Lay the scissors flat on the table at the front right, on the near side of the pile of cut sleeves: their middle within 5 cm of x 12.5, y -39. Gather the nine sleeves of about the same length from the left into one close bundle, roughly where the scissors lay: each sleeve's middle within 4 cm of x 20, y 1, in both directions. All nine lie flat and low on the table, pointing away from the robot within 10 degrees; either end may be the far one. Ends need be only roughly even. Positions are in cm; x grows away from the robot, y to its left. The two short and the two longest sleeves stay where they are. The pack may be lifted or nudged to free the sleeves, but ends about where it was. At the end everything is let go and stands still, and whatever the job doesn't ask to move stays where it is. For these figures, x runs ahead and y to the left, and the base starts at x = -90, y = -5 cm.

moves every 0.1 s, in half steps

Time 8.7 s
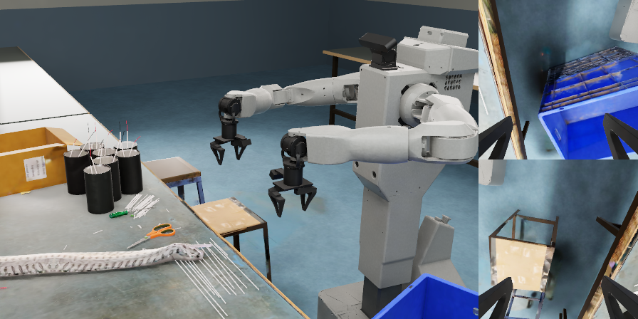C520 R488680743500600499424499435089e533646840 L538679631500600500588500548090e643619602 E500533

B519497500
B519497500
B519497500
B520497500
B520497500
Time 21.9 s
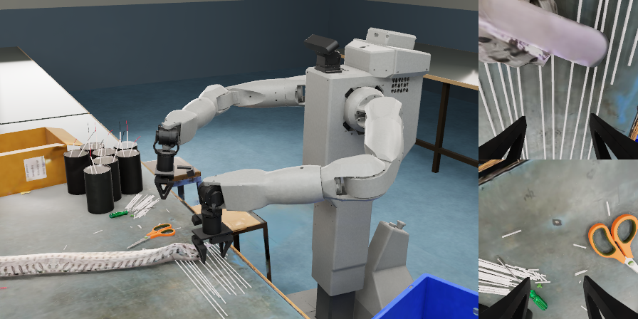C520 R431693692490599494513495401053e474638797 L477708611501600501587499549064e584640593 E500533

R491510439500462506500 L443496487e452512520
R493516440498462506500 L468512494
R495522440500462504500 L493530502
R494520442500462504500 L504530506
R495520440500462506500 L503524503
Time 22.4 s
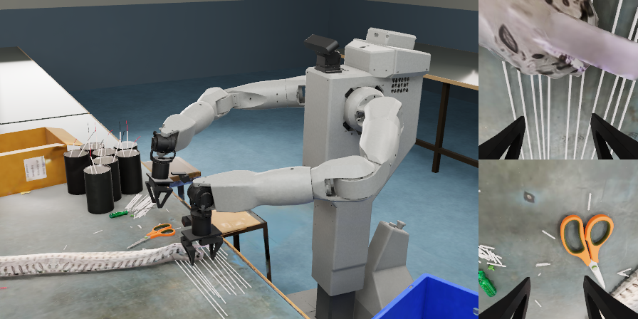C520 R427696678487599489546496411053e474637785 L471710610500600501588499548065e578642595 E500533

R498522439500462504500 L501512503
R499526442500462504500 L499506502
R498524444500464504500 L499504502
R490508449502462507500e502372434 L499504502
R479482449495470513500e506396440 L499504502
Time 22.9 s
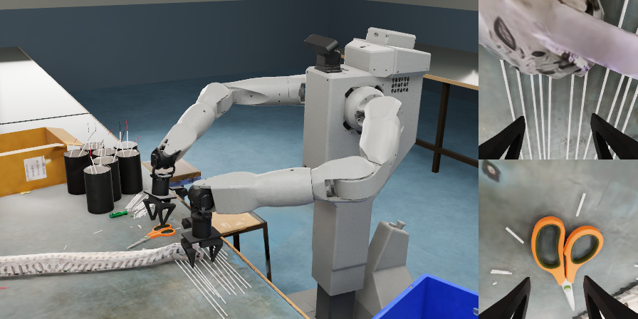C520 R428706668489598486568497427053e475629774 L471711609500600501587500549065e578641596 E500533

R479470464500478506500e507420453 L501500503
R490486477503486503500e509458465 L499496504e494462510
R501510485505490498500 L499498504e493456512
R502522494506492496500 L501494503
R505520498504494495500 L497494501
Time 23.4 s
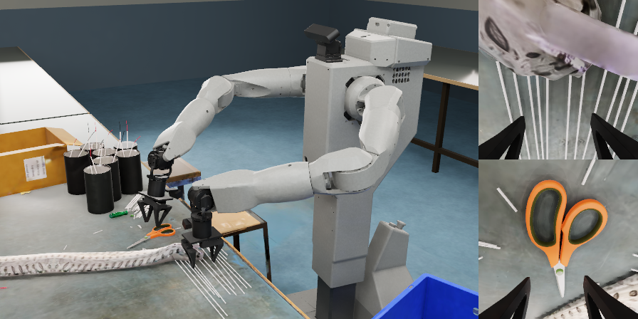C520 R426706662486598483575499434053e477622767 L471711609500600500588499548065e577636597 E500533

R505508493504494495500
R504504491503496497500 L504508501e500490511
R504504491503496497500 L504508501e502502507
R504508491501494498500 L504516500
R503506497e501504496 L506518500
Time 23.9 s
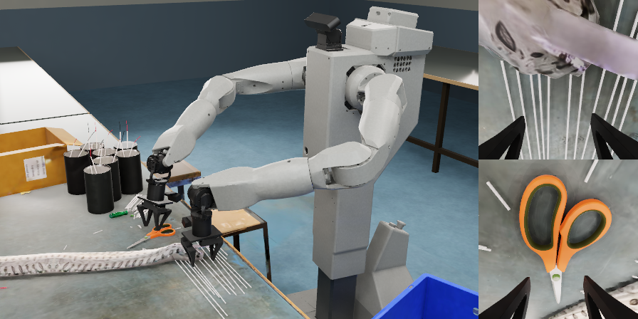C520 R426708661487598483577499437053e479621763 L472710609501600501588499548065e577632599 E500533

R503502499 L500508500
L494502498
L496500499
hold
R503498497
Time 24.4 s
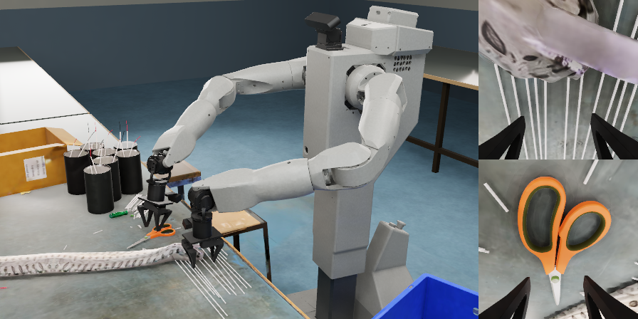C520 R426708661487598483577499437053e479621763 L472712610501600501588499548065e577633599 E500533

hold
Re496504505
Re496504505
Re495504507
Re495504507
L498504499
L499510497
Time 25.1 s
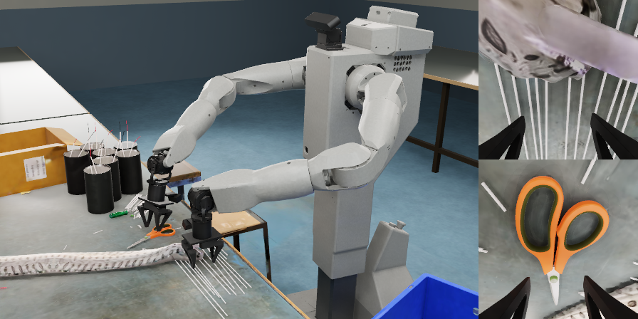C520 R426708660487598483578499437053e479621762 L472712609501600501588499548065e577633599 E500533

L500508500
L502508501
L500510500
L500508500
L501510503
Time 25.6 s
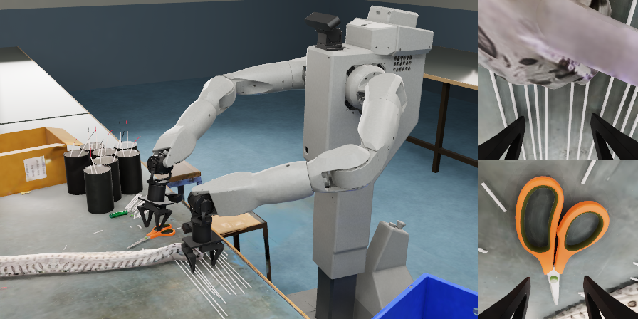C520 R426709661487598483578499437053e479621762 L472715609501600501588499548065e576634600 E500533

L501510503
L502506501
L500500500
L500500500
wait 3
L500504500
L500508500
L500506500500500500495
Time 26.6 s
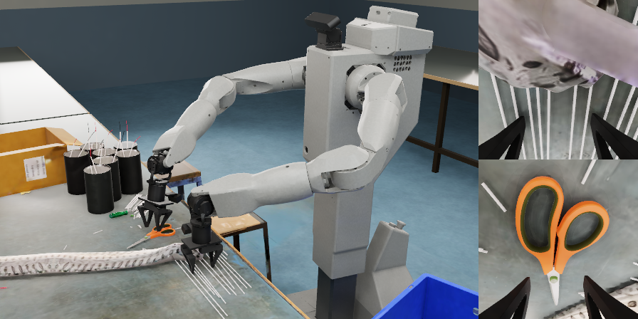C520 R426709661487598483578499437053e479621762 L471715609500600501587499549064e576635600 E500533

L502504501500500500495
L502506501500500500494
L502504501498500499494
L504506501498500499494
L504504501500500500494
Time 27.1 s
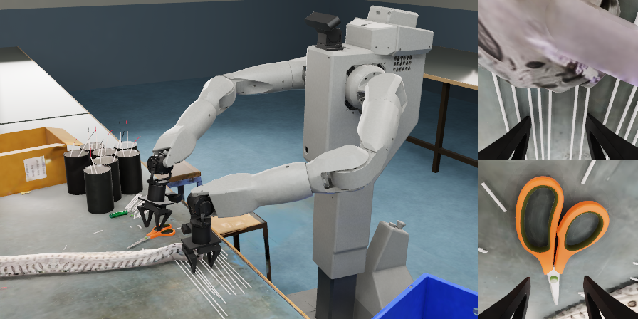C520 R426708661487598483578499437053e479621762 L471715609500600502587499549053e576635600 E500533

L504504501500500500494
L502504501500500500494
L502504501498500499494
L503504499498500499494
L502504501500500500494
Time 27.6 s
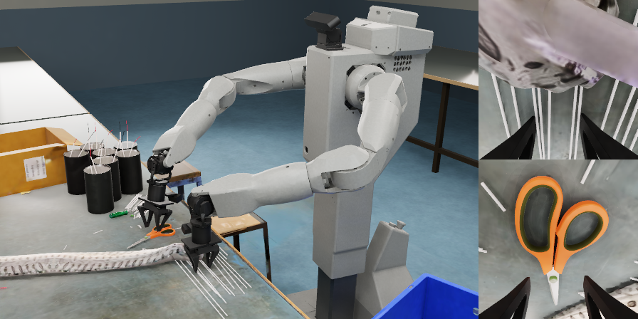C520 R426708660487598483578499437053e479621762 L471715609500600502587499549042e576635600 E500533

L502504501500502500494
L502504501500500500494
L502502501500500500494
L503502499498500499494
L503502499498500499494
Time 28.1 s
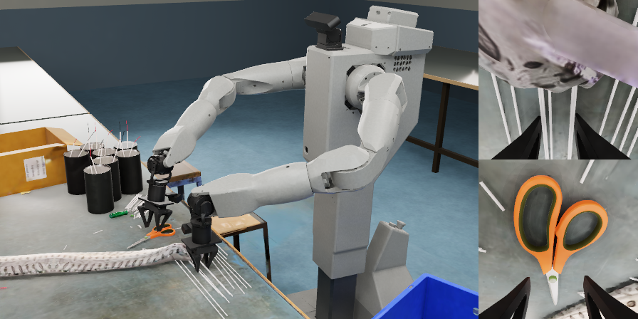C520 R426708660487598483578499437053e479621762 L471715609500600502587499549031e576635600 E500533

L503502499500500500494
L503502499500500500494
L503502499498500499494
L503500499498500499494
L503500499500500500494
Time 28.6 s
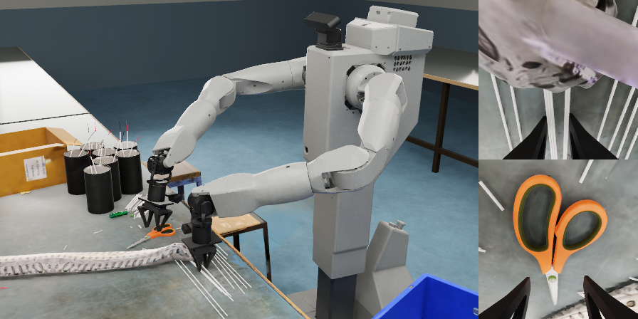C520 R426708660487598483578499437053e479621762 L471715609500600502587500549022e576635600 E500533

L503500499500500500494
L503502499500500500494
L503502497500500500494
L503500497500500500495
L503500497500500500495
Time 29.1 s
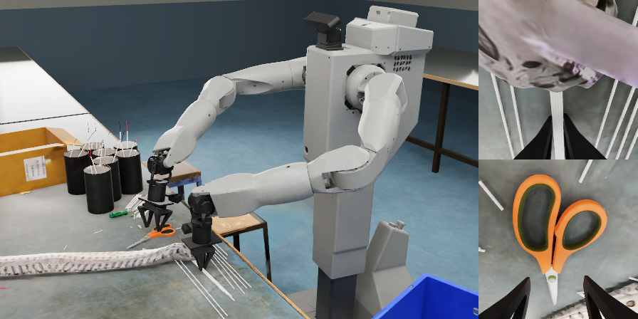C520 R426708660487598483578499437053e479621762 L471715609499600502587500549010e577635600 E500533

hold
hold
hold
hold
L503502499499500497495
L503500499499500497495
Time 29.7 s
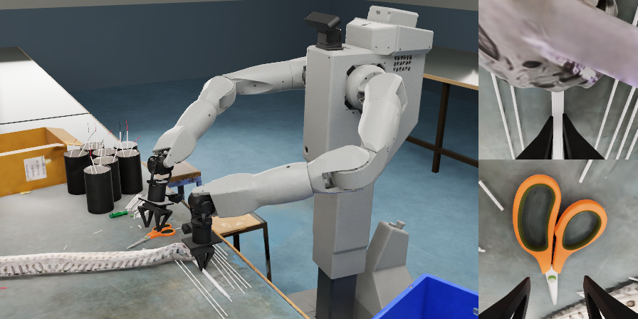C520 R426708660487598483578499437053e479621762 L471715609499600502587500549009e577635600 E500533

L503500499501500498495
L503500499500500500507
hold
L513494501
L522488500
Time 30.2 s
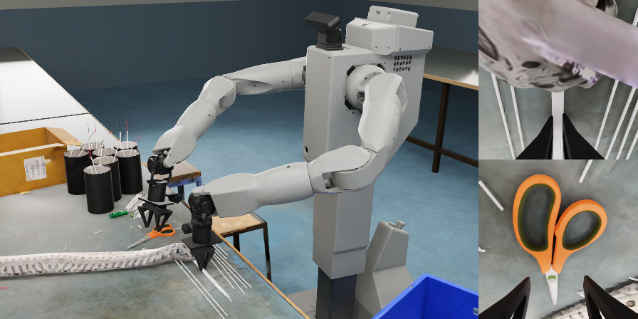C520 R426708660487598483578499437053e479621762 L471715609498600501587501549009e577635600 E500533

L528490506
L533492509
L534492511502500494500
L534492513502500494500
L524484509504498495500
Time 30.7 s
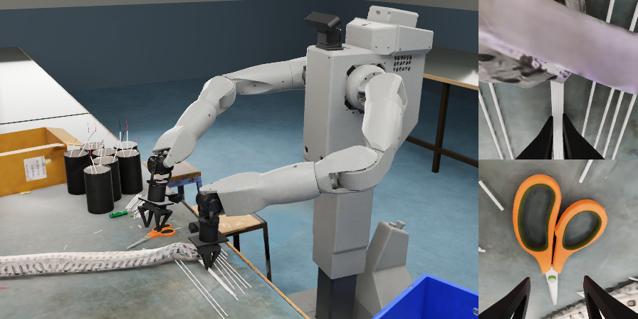C520 R426708660487598483578499437053e479621762 L476715611497600498588503548009e581635598 E500533

L516478504504498495500
L509480504504498495514
L502480501503500499507
L500480500
L498480499
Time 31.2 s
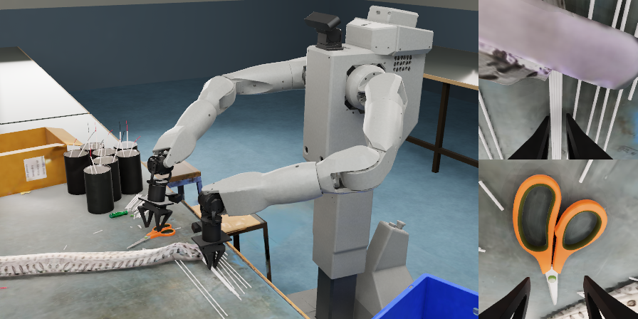C520 R426708660487598483578499437053e479621762 L478715611500600500588501548017e583634597 E500533

L496480499
L496480499
L496484499
L496482499
L497478501
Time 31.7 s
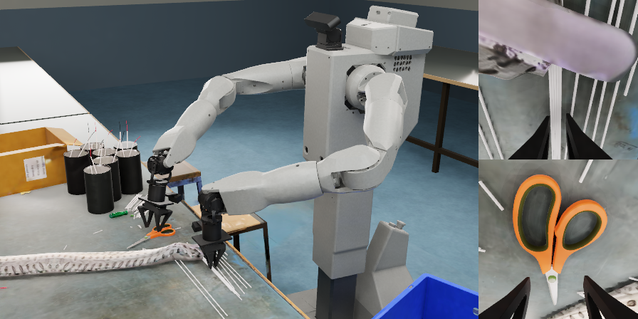C520 R426708660487598483578499437053e479621762 L479714611501600500588499548016e583634597 E500533

L505472504
L510466506
L519472507500498500540
L521480508500498500540
L521488508500500500540
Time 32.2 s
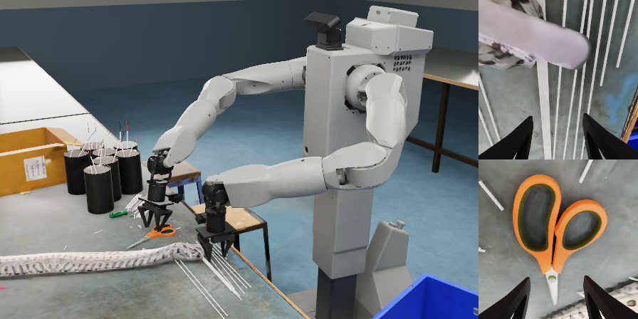C520 R426708660487598483578499437053e479621762 L481709613500600501588500548049e586631595 E500533

L515492506500500500534
L507502503500500500522
L502508501500498500509
L500512500
L501512503
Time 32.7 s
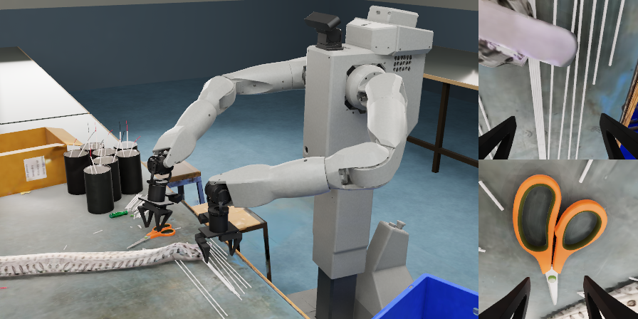C520 R426708660487598483578499437053e479621762 L483709614500600501588500548083e588631594 E500533

L502512501
L499510502
L497506501
L499502504
hold
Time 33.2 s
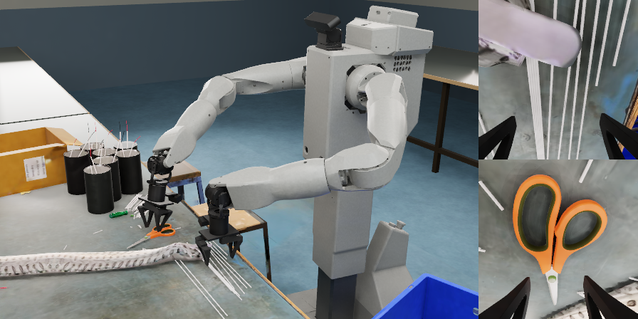C520 R426708660487598483578499437053e479621762 L484711613500600500587499549083e588632595 E500533

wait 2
R495512502 L499508504
R490526505 L500516506500502500500
R494530504 L502518507
R501526503 L500518504
R503514497 L500516500
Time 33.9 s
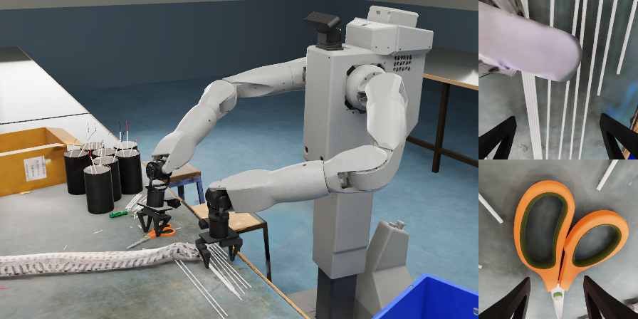C520 R425714661488598483578499437053e480624761 L483714614500600500588500548083e587634595 E500533

R501506496 L500516500
L499512502
L499508502
R500498500500500500460 L499506502500502500495
R500498500500500500460 L499506502498502499495
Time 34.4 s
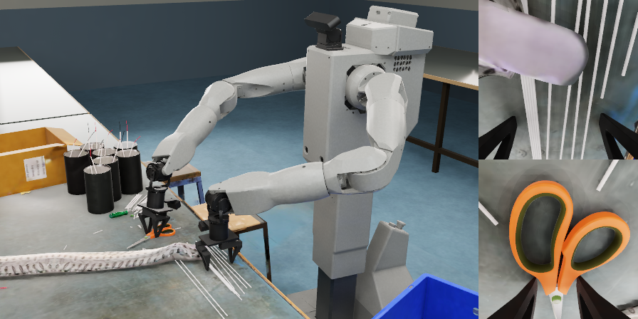C520 R425715661488598483578499437037e481625760 L483715614500600501588499548080e587634596 E500533

R500498500500500500461 L499506502498500499494
R500496500500500500467 L501506503500500500494
R501496498500500500467 L500506504500500500494
R500498500500500500467 L501506503498500499494
L502506501498500499494
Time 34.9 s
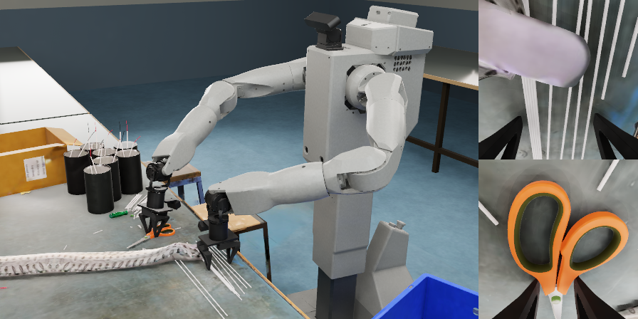C520 R425715661488598484578499437034e481625760 L483715614500600501587499549069e587634596 E500533

L501506503500502500494
L501506503500502500494
L502504501500500500494
L502504501498500499494
L502504501498500499494
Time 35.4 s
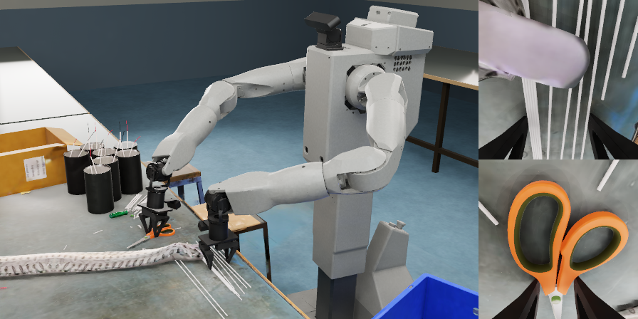C520 R425715661488598484578499437034e481625760 L483715614500600501588499548059e587634596 E500533

L502504501500500500494
L502504501500500500494
L502504501500500500494
L502504501500500500494
L502504501500500500494
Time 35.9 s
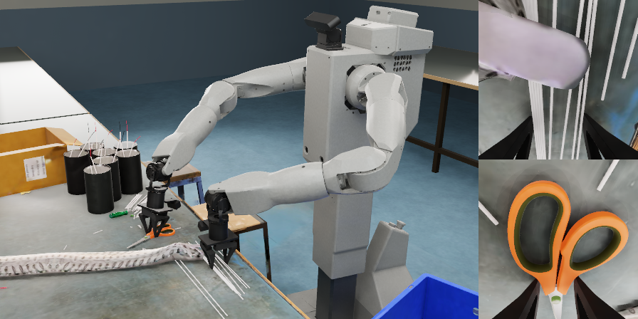C520 R425715661488598484578499437034e481625760 L483715614500600501587499549048e587634596 E500533

L501502498498500499494
L503502499500502500494
L502504501500500500494
L502504501500500500494
L503502499500500500494
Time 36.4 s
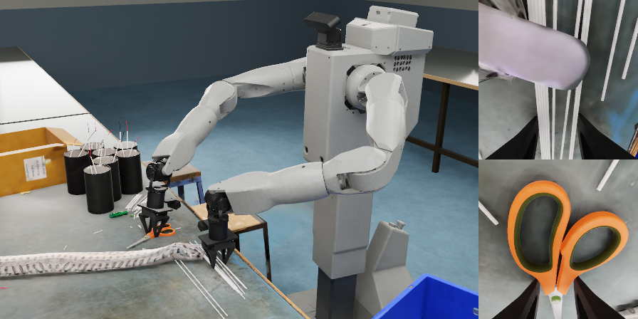C520 R425715661488598484578499437034e480625760 L483715614500600501587499549038e587634596 E500533

L503504499500500500494
L502502501500500500494
L502502501500500500494
L503502499500500500494
L502502501500500500494
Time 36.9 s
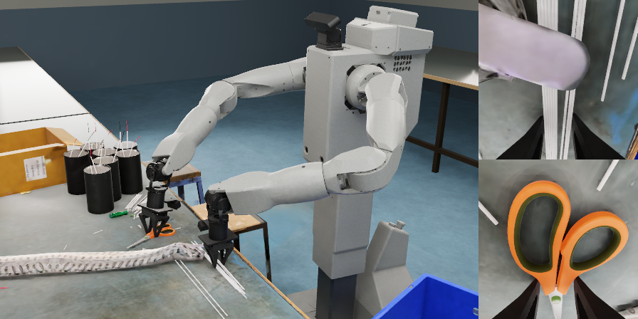C520 R425715661488598484578499437034e480625760 L483715614500600501587499549027e587634596 E500533

L502502501500500500494
L502502501500500500494
L503504499500500500494
L503502499500500500494
L503502499500500500494
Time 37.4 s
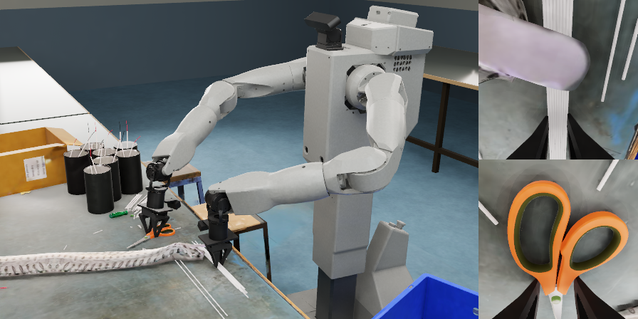C520 R425715661488598484578499437034e480625760 L483715614500600502587500549018e587635596 E500533

L505502498498502499494
L504500500498502499495
L504502500498500499495
L504502500501500498507
hold
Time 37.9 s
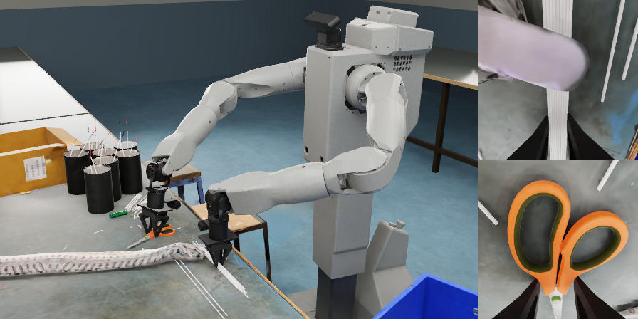C520 R425715661488598484578499437034e480625760 L483715614500600501587500549018e587635596 E500533

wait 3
R500494500 L508492497
R500490500 L512484496
R498482499 L522478500
R501476498 L526470506
R498468499 L533458509
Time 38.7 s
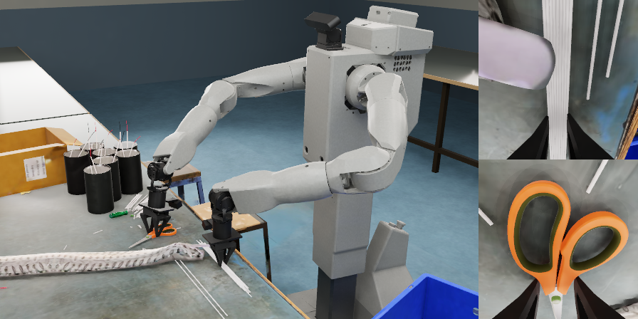C520 R426714660488598483578499438034e480624761 L486715616500600500588500547018e589634595 E500533

R493460502 L532446510
R490458503 L524432505
R490458503 L508420497
R493472502 L494436493
R495484502 L490456492
